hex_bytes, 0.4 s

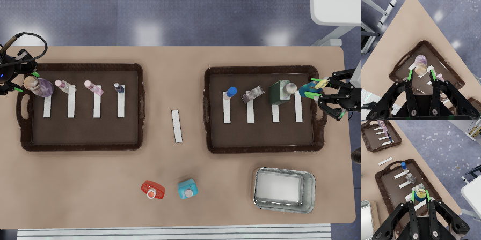R 374 670 154, -62 71 33, 48 1 88, 35. L -415 724 184, -1 100 0, 71 1 71, 56. Camera 854, 3 99 10, 100 -3 0

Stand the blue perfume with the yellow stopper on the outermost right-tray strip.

5D48E29087DE7F7826FF3800800800800800800610
